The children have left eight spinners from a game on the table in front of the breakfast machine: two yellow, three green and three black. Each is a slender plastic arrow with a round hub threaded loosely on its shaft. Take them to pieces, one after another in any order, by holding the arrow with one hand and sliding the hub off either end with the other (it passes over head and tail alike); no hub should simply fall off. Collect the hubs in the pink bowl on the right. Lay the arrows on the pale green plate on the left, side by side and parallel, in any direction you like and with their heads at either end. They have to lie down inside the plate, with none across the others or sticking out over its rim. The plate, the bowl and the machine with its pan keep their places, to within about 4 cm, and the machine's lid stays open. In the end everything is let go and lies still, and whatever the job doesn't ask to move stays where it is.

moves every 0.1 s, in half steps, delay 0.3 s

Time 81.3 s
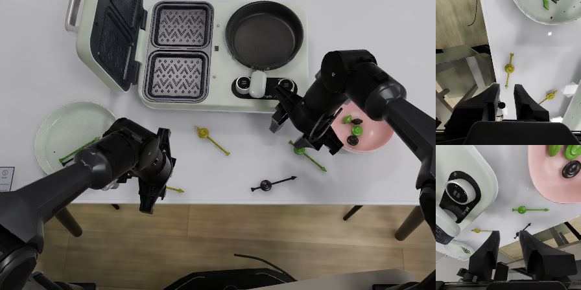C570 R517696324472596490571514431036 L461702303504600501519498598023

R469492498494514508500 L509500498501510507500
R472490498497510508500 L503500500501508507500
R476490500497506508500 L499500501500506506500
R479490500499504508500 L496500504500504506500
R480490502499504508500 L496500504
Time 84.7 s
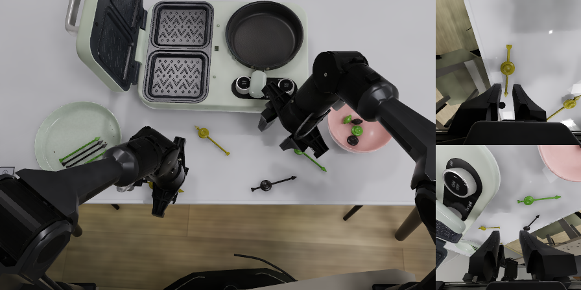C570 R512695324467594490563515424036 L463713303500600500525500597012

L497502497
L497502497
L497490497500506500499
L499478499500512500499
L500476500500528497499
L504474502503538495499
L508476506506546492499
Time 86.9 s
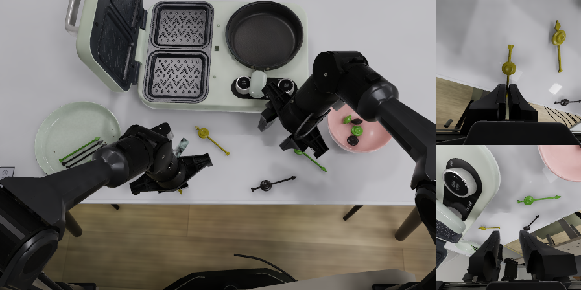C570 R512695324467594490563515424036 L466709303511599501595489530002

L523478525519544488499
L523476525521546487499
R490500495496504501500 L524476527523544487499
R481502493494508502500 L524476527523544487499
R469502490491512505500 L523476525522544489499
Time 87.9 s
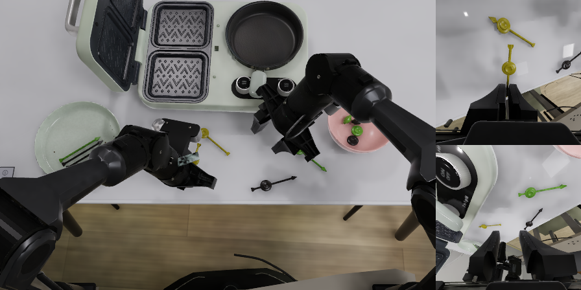C570 R507695322465593488558512420036 L470708306522598504590482461002

R459502493490518506500 L521476527526542490499
R459502493490518506500 L521476527526542490499
R459500493490518506500 L521476527528540489499
R459500493488520505500 L521476527528540489499
R470498497493514504500 L517476525522526491499
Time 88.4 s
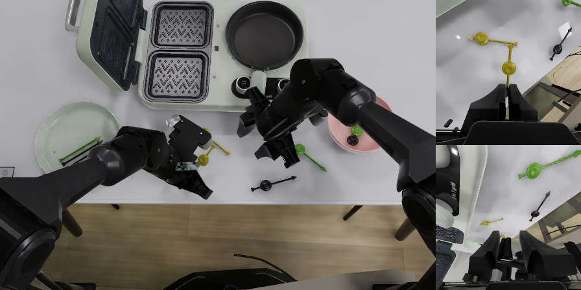C570 R499695320461591486547507412036 L472707308527596506568485429002

R473498497493514504500 L514476525520522490499
R475498498494512505500 L514476525520518490499
R475500498494512505500 L516476524520520490499
R479500500496510504500 L516476524519514491499
R480498499496508504500 L514476525517514493499
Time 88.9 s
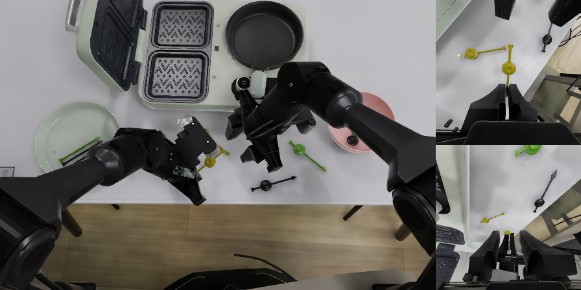C570 R494695318458590485539502408036 L473707309532595507548490413002

R480498499496510504500 L514476525519514491499
R477498499496510504500 L514476525519518491499
R480498499496510504500 L514476525519514491499
R484498500497506503500 L513476523515508492499
R490496501 L511478522512500492499
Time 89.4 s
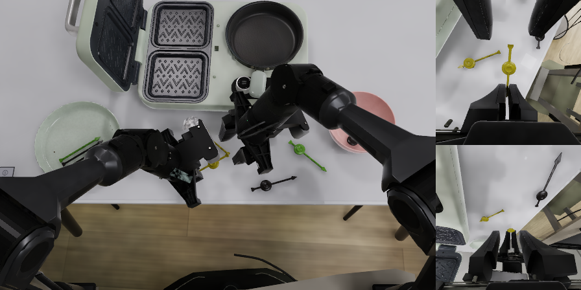C570 R491696318457589484535500406036 L474707310534594508535495406002

R491496502 L510478520509496492499
R496498501 L510478520509494492499
R496498501 L510478520509494492499
R496498501 L507482517507494493499
R496498501 L506486513506496495499
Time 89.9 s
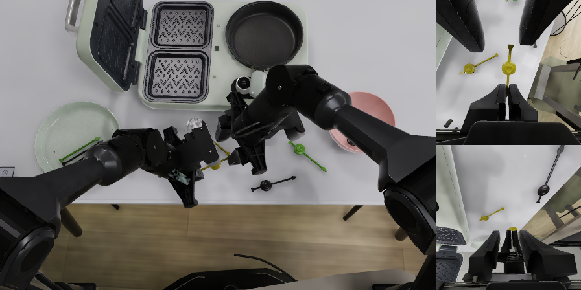C570 R489696318456589484532499405036 L475706310535593508528498404002

L505490509
L502494506
L503496503
hold
hold
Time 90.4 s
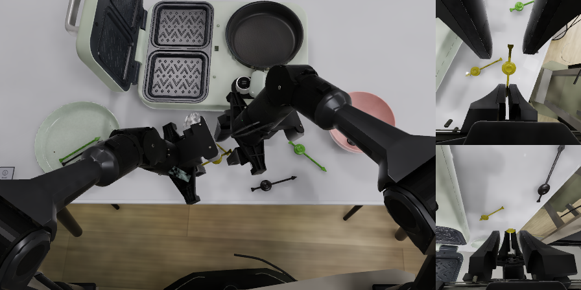C570 R488695317456588484532499405036 L476704312538592512530500405002

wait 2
R489514494
R477530486
R473536484
R476538482
R485526486
R494518490
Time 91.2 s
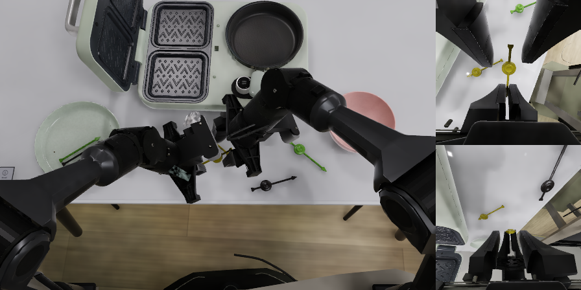C570 R485698316455588485532500405036 L476704312538592513530501405002

R500510494
R504506496
R506504495
R506504495
R504504496
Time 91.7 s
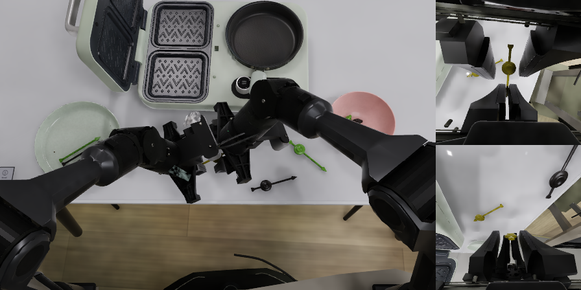C570 R482701315455588485531500405036 L476704312538592513530501405002

R503500497500500500477
R501498499500500500477
R500498500501500501488
R500498500500500503494
R500498500500500500493
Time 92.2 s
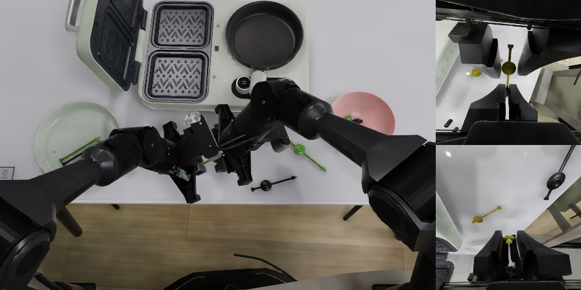C570 R483702315456588484531499405023 L476704312538592513530501405002

R501496501500498500493
R506496500500498500504 L494504500
R510494502 L490506498
R514490504 L485510495
R520488504 L479514492
R524488503 L478516490
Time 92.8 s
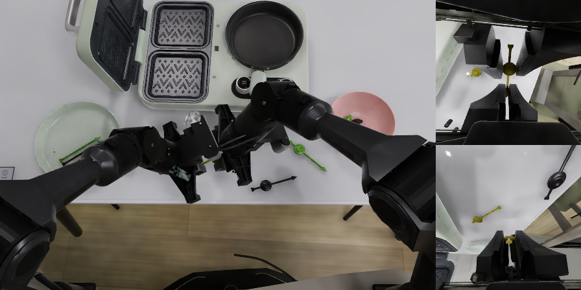C570 R483702315455588484531499405020 L476704313538592513530501405002

R523492501 L479516489
R520492501 L481514490
R520494501 L479514489
R521494500 L481514488
R521494500 L481514488
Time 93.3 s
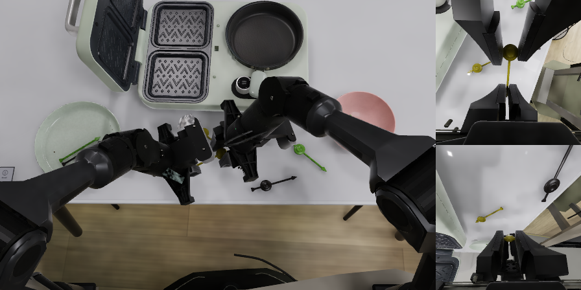C570 R486700316454588485531500405020 L473706312538591514530502405002

R517496498 L485512489
R511498498 L492510491
R507500496 L495508491
R507502496 L495508491
R507502496 L496508490
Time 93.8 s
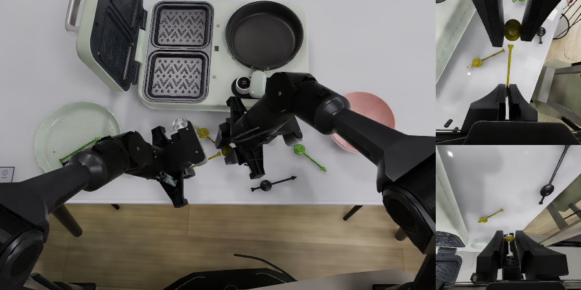C570 R488698317454587485531500405020 L471707312539591514530502405002

R507502496 L496508490
R506502498 L496506493
R504502499 L498504494
L499504496
L499504496
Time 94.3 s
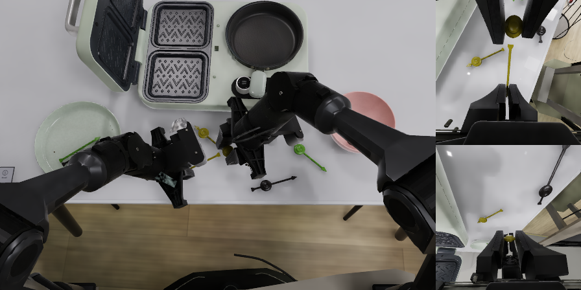C570 R489698317454588484531499405020 L470707311538591514530502405002

L500502497
R500500500500500500490
hold
R525498507507492496504 L472500498
R550496514513484491500 L443498499497500503499
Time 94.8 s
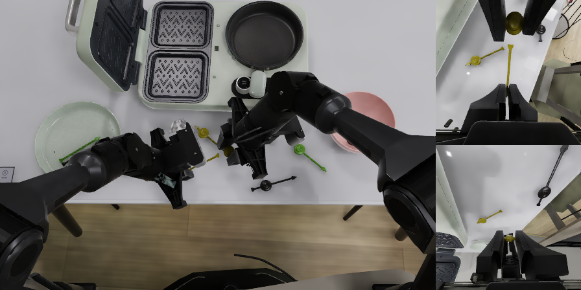C570 R489699316455588484532499405020 L470707311538591514531501405002

R570494518518478487490 L424494498
R577494520519476486490 L419490497
R577496520519474486504 L418490495495502507499
R578496522519474486500 L417492494492500512499
R578496522518474484490 L415494492488496516499
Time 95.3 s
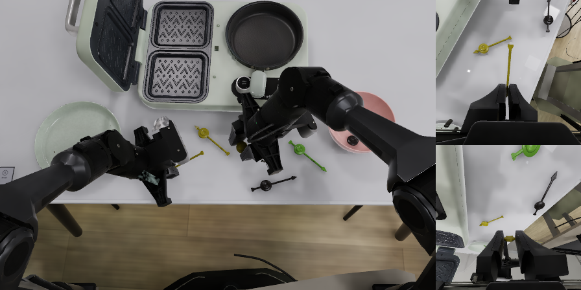C570 R497697319460591486540504408020 L461707312537592514533501406002

R580496520518474484490 L414494493486492518499
R581498522517472483504 L414492496488490519499
R581498522517472483500 L414490499488490519499
R581500522515472481490 L412490500486490520499
R581502522515472481490 L412490500486490520499
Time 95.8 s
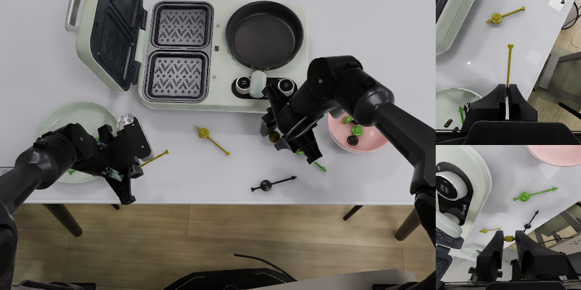C570 R514695324471595493557511419020 L441705312528596510537500407002

R581504522515470481504 L412492503487488522499
R582506523515470478500 L410494507487488522499
R585506524515470478490 L414496518486488523499
R585506524514470477490 L416498526485488522499
R585510524513470478504 L424502538486488523499
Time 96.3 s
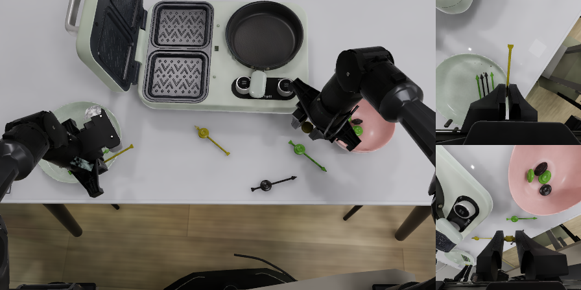C570 R528694327480598498572513431020 L426703313515599507544500410002

R579512523511472479500 L434504540487490522499
R560512519509480484490 L451506530489492518499
R544524517508484485490 L463516519491494514499
R534532518508486488504 L470524511491494514499
R530536519509488489500 L474528510492494512499
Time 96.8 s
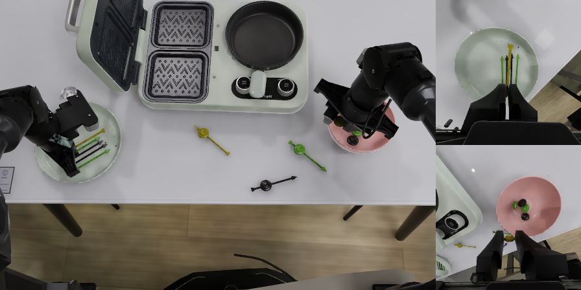C570 R545695330493600502585507448020 L411702322501600502551501414002

R527536519508490491490 L475524511494496511499
R520530517506492492490 L482516510498498510499
R513528515505494493504 L487512506498500507499
R510528515503496495500 L490512506
R509532513503498495490 L491514505
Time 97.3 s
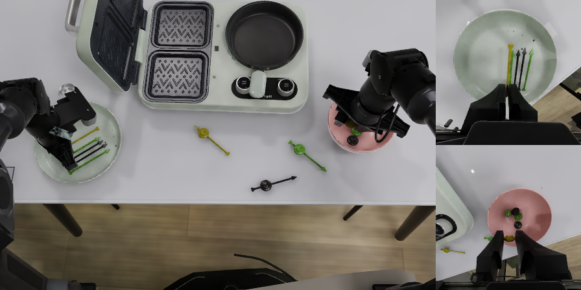C570 R549698331496600504588506453020 L407707323496600496554499416002

R509534513503498495490 L491514505
R508534512503498495504 L493514504
R508528512503498495500 L493512501
R508522512503498495490 L492508499
R508518512 L493504498
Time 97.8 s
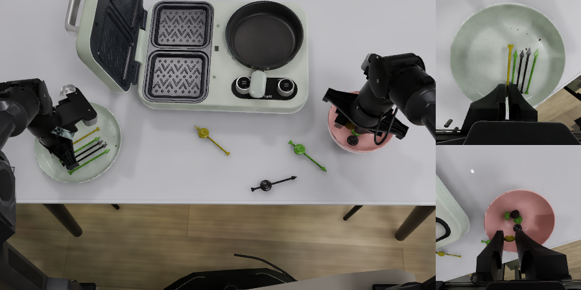C570 R549701331497600505589505454020 L407709324496600496555499416002

R508514512503498495514 L495504497
R508514512502498496513 L495504497
R505512509502500496508 L495504497
R502506506 L495502497
R501502504 L497502497
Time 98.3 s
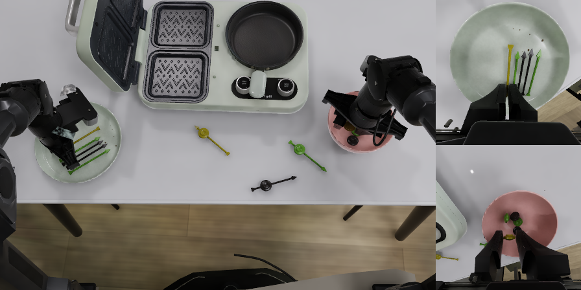C570 R550703332498600505589504455027 L407710325496600496555499416002

hold
L499500499500500500514
L500500500500500500510
L500500500500500500505
hold
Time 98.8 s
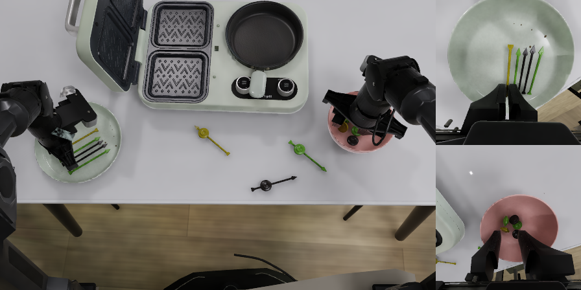C570 R550705333499600506589503455031 L406710324494600496555500416005

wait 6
R500480500 L505476493
R501460499 L508450488
R503454500503490503500 L525446467501504499500
R503456500504480504500 L539454447
R503466500507470505500 L551474434500506497500
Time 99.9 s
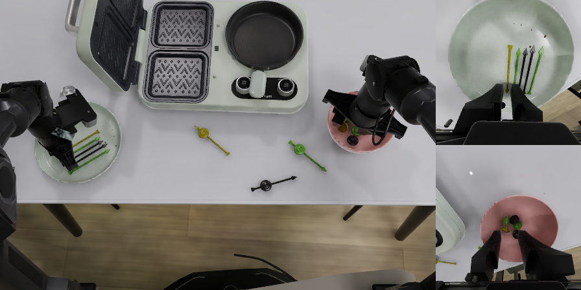C570 R550704333499600506589504455031 L406708324493600497555501416012

R503474500507466507500 L555488430499506496500
R503478500508466509500 L566496439499504496500
R503480500509464508500 L572498452500504494500
R503482500509464508500 L581498468503502495500
R503484503512464508500 L586500477503502495500
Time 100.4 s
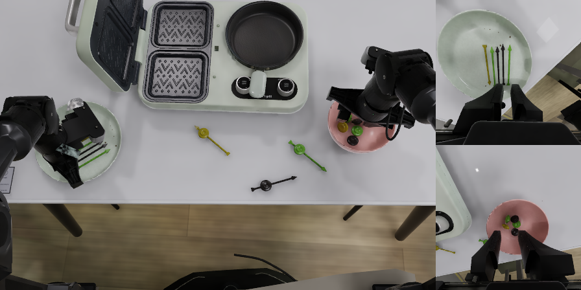C570 R551698334496600509595506470031 L413703313493600497550500414012

R505486506515464508500 L590500487503502495500
R504488507515466508500 L590500493500502494500
R505488509515466508500 L590500495500502494500
R505490509515466508500 L591498500500502494500
R505490509517466507500 L592500501500502494505
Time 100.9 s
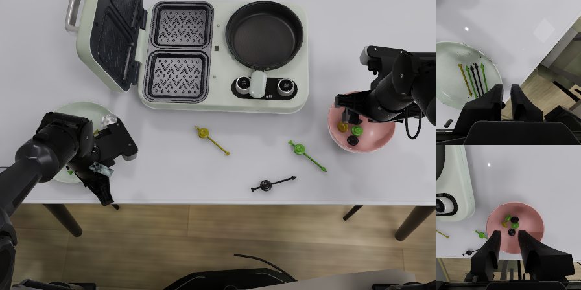C570 R553696334490599513599511496031 L429703307495600498546500411012

R504490510519466507500 L594502500500502494505
R504490510519466507505 L592502498
R504490510519466507505 L592502498499502496500
R505490512519466507500 L592502498499502496500
R503490513519468507500 L592500498499502496500
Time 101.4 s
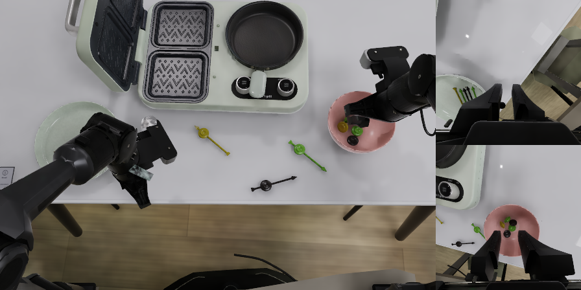C570 R555696335483597517597513522032 L447702306497600500542502409016

R503488513521468506500 L594500497499502496505
R502488511521470506500 L592498496499502496505
R504486510521470506500 L590498493499502496500
R504486510521470506500 L590496493497502497500
R501484510522470504500 L588496494497504497500
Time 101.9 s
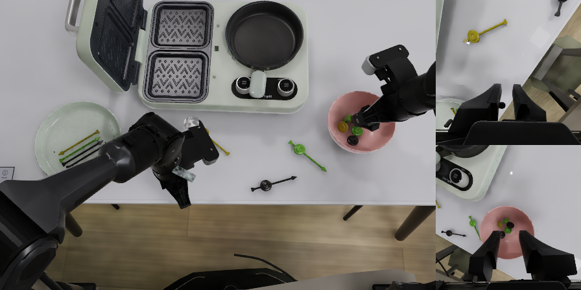C570 R558696336476594522588511546035 L466703307499600502538503408019

R501482510524470506500 L588494494497504497500
R498480510524470506500 L590492493499504496505
R497478508522470507500 L590490493499504496505
R493482507517482507500 L590490493
R490484504509492508500 L588488494499504496500
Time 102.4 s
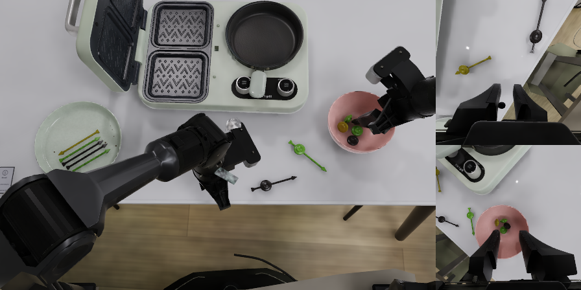C570 R560695337470591527574504567035 L484703307501600503535502406021

R489488502505500509500 L558486494
R489488502502502509500 L553484493
R490488504502504509500 L551484495502502496500
R490488504502504509500 L555482496
R491490502501504507500 L541482495
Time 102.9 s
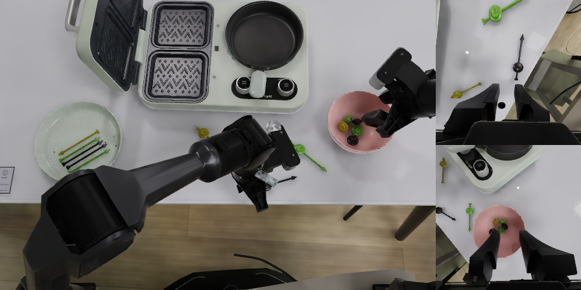C570 R561694338467589530565498576035 L499704306502600503531502405024

R493494501 L533480498
R496498498 L528478499502502496500
L528478499
L528478499
L526476499
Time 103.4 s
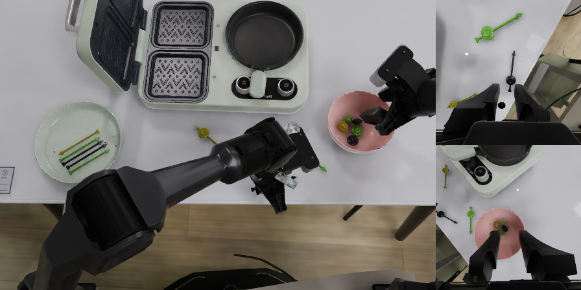C570 R560693338465588532567499574035 L508705306502600503531502405024

L524476500
L523474499502502496500
L521474500
L516474500
L510474499
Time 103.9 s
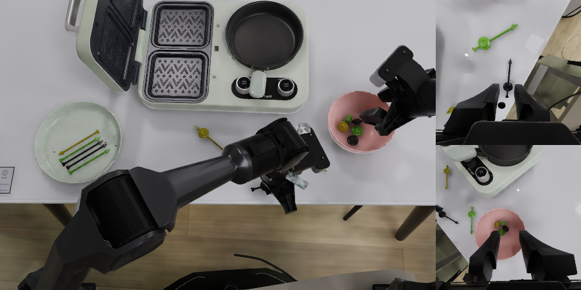C570 R559693338464588532567500574035 L512706306503600503530502405024

L507474499
L507474499
L507474499
L507474499
L506476500
L506480500
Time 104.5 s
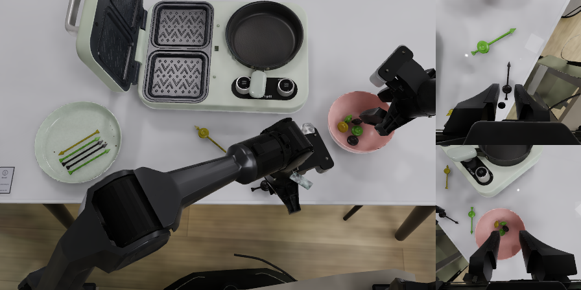C570 R559693338464588532567500574035 L513705306503600503529502404024

L503484500
L503490500
L500496500
hold
hold
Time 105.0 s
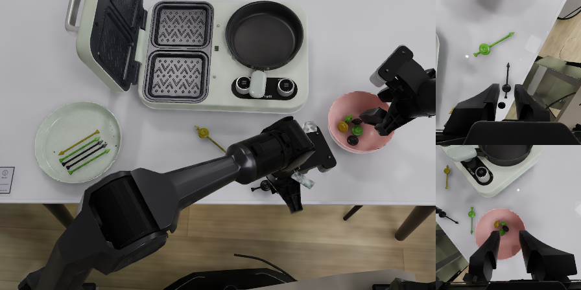C570 R559693338464588532567500574035 L514703306504600503529502404024

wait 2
L512514505499500501500
L525528510497500505500
L528542510495500507496
L518554505495502510500
L507550502495502507500
L503542500
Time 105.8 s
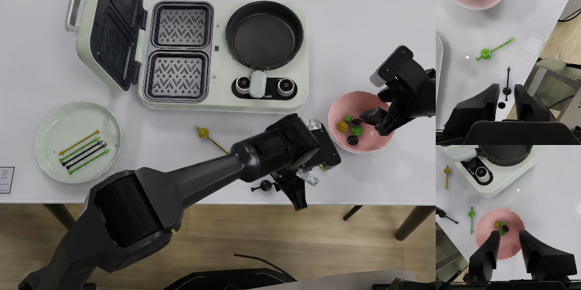C570 R559693338464588532567500574035 L517704307504600504529502404024

L503532500
L503526500
L503520500
L503516500
L500516500
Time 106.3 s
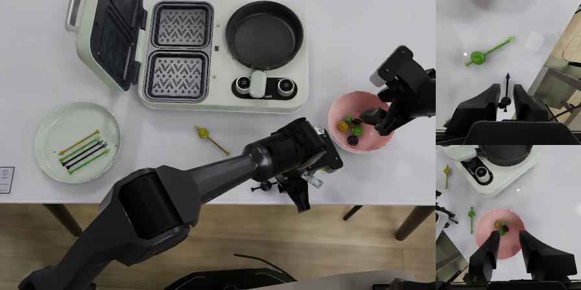C570 R559693338464588532567500574035 L518711307500600501529501404021

L500514500
L500514500
L500512500
L500508500
hold
